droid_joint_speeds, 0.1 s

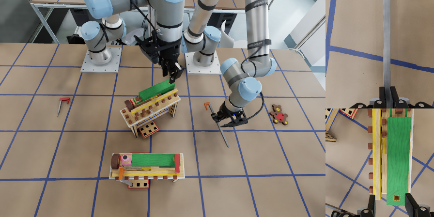R joints 122 -76 76 -95 -90 89, 457 75 343, 7 6 -100, -83 -55 -9, 44. L joints -76 -105 -115 -53 89 0, 516 361 74, -5 -2 -100, 24 -97 1, 10. Camera 869 24 809, -50 5 -87, 2 100 4

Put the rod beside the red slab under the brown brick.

[0.08, -0.01, 0.01, -0.13, -0.03, 0.01, 0.49, -0.01, -0.01, 0.09, -0.17, -0.01, -0.06, 1.00]
